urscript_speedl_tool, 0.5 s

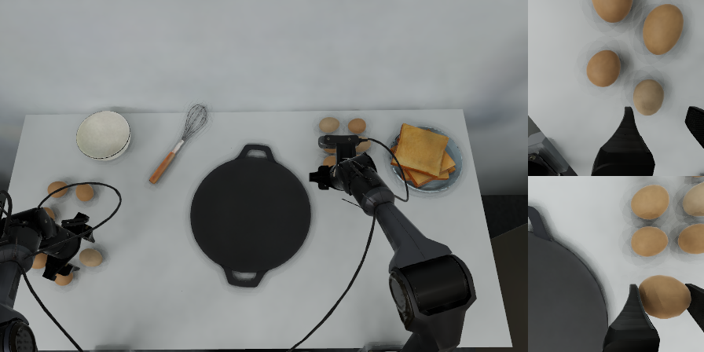R 162 913 350, 1 95 30, 100 0 -1, 50. L -422 912 175, 1 100 -1, 36 1 93, 59. Camera 985, -1 93 36, 100 1 0

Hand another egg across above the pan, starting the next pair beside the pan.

speedl(in_tool([-0.021, 0.001, 0.076, 0.00, -0.21, -0.03]), a=5) # right
rq_move(140) # right
speedl(in_tool([0.002, 0.002, 0.075, 0.00, -0.01, 0.06]), a=5) # left
rq_move(104) # left
